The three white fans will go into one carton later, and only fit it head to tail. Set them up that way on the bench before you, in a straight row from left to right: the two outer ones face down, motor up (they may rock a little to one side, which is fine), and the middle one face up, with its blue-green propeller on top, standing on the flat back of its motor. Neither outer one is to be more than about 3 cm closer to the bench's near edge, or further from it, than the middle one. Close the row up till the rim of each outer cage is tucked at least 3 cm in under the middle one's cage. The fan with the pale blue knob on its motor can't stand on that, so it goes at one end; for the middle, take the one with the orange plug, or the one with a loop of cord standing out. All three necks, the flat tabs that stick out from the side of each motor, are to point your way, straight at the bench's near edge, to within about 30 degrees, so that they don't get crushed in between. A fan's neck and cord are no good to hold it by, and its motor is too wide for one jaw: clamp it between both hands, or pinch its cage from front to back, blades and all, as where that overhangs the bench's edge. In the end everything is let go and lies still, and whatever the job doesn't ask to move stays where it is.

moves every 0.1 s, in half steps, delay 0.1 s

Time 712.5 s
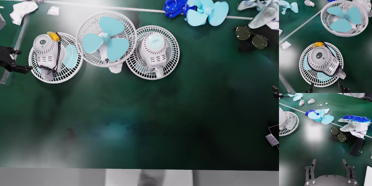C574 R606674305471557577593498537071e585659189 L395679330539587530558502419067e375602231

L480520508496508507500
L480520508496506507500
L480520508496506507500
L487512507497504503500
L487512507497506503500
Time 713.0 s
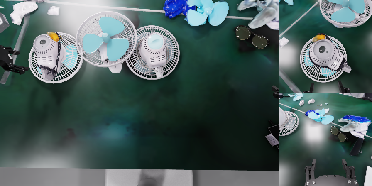C574 R606674305471557577593498537071e585659189 L390684331536590524553502415067e377604236

L483514505497506506500
L483516505497506506500
L486514506496506504500
L486514506496504504500
L489512508499504504500
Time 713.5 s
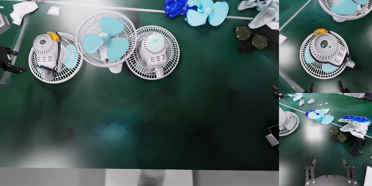C574 R606674305471557577593498537071e585659189 L386688332533592519549501413067e379605241

L489510506499504504500
L490510504497504503500
L490508504
L493508504499504504500
L493508501
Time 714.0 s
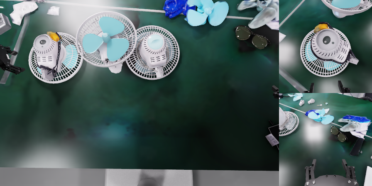C574 R606674305471557577593498537071e585659189 L383690333531593517546501411067e381606245

L497504503e504490513
L494504503e506488514
L491504503497502503500
L493504504
L496504504500504503500
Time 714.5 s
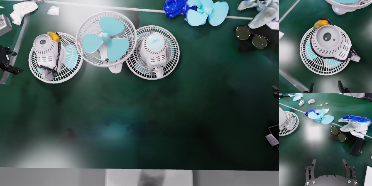C574 R606674305471557577593498537071e585659189 L382691333531594516545500410067e382605247

L494506503
L494506503497502503500
L493508501
L494506503499502501500
L493506501499504501500
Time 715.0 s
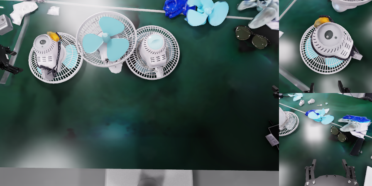C574 R606674305471557577593498537071e585659189 L381692334529595514543500410067e383605250

L496508501
L499506501
Le501492504
Le500490503
hold
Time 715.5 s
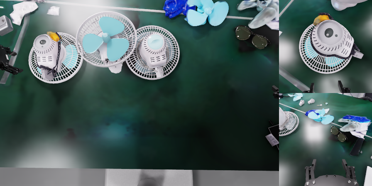C574 R606674305471557577593498537071e585659189 L380694334529595513541500409067e384606252

hold
hold
hold
hold
hold
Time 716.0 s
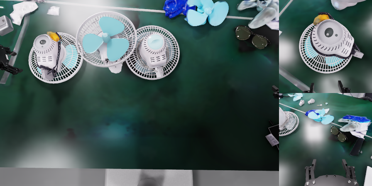C574 R606674305471557577593498537071e585659189 L380694334529595513541500409067e385605252

hold
L499512501499502504500
L499524501497504508500
L501532499496504510500
L500526497496502507500
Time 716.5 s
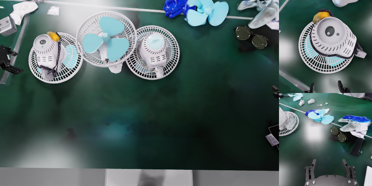C574 R606674305471557577593498537071e585659189 L380697335525596511540501408067e386606254

L500526497496502507500
L499530499496504510500
L500532497496506510500
L499532499496504510500
L499522499497502506500
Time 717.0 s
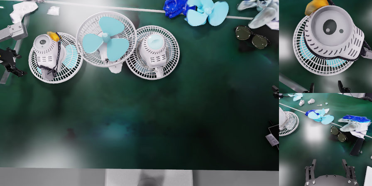C574 R606674305471557577593498537071e585659189 L380703335519598508537501407067e388608257

L504524499497502506500
L504528501496504507500
L507528499496504507500
L514518503
L520510503
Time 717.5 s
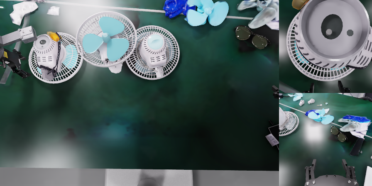C574 R606674305471557577593498537071e585659189 L381708336513599506535501406067e391610260

L530506505500498500500
L528502503500494500500
L521500502e500488503
L520498503500496500500e501488504
L517498503
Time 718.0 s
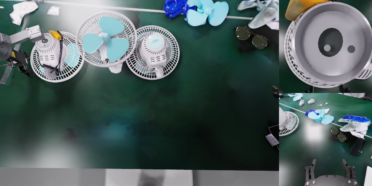C574 R606674305471557577593498537071e585659189 L386709337513599506539500408067e391609260

L523498503500498500500
L517500503
L516500502500498497500
L514500503
L517500503500496500500
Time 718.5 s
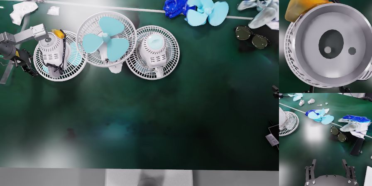C574 R606674305471557577593498537071e585659189 L389709337513599506541500409067e391608260

L517500503
L518498504
L516498504500498497500
L517498503
L514498503
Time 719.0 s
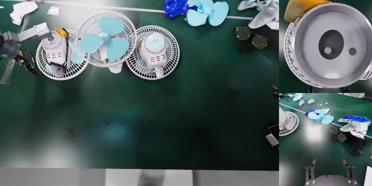C574 R606674305471557577593498537071e585659189 L392709338512599506543500410067e392608260

L513500502500498500500
L513498502
L514498503
L513498504501498499500
L511498503
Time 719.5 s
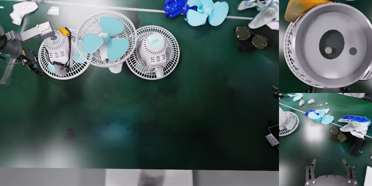C574 R606674305471557577593498537071e585659189 L394709338512599506545500411067e392608260

L514498503
L511498500
L513498502501498499500
L510498502
L504500501
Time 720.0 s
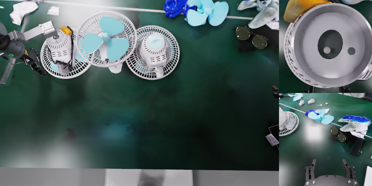C574 R606674305471557577593498537071e585659189 L397709338512599507546501411067e391608260

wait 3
L506500503
L508500503
L510500504
L511500503
L511500503
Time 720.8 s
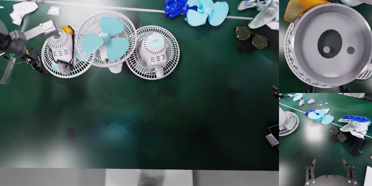C574 R606674305471557577593498537071e585659189 L398709339512599507546501411067e392608260

L507500501
L507500501
L504500501
L504500501
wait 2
L493494496
L485488490
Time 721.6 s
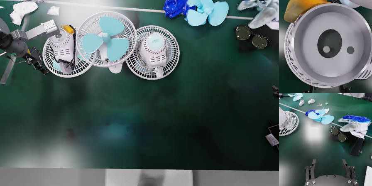C574 R606674305471557577593498537071e585659189 L399709339513599507546500411067e391607259

L477468488503498494500
L475452488506496489500
L470430490510492482500
L469416488513490479500
L468414478514488478500
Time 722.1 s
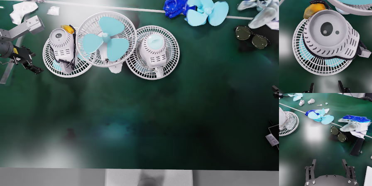C574 R606674305471557577593498537071e585659189 L394698336522597512548500412067e385603252

L471416470516486476500
L472424466516486476500
L473426464517484478500
L479444470513488482500
L482458476510490487500
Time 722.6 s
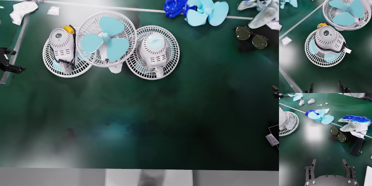C574 R606674305471557577593498537071e585659189 L388678329540587529559500419067e375599233

L492478486504496493500
L494492494
hold
hold
hold
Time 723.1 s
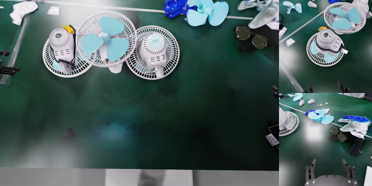C574 R606674305471557577593498537071e585659189 L387675327543585532560500420067e374598228

hold
hold
hold
hold
hold
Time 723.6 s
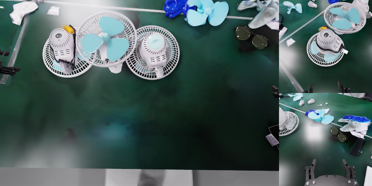C574 R606674305471557577593498537071e585659189 L387675327542585532560500420067e374598228

hold
hold
hold
hold
hold
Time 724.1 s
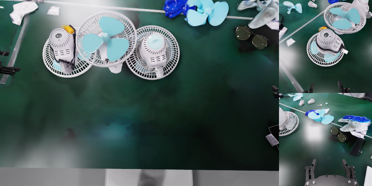C574 R606674305471557577593498537071e585659189 L387675327542585532560500420067e374598228

done
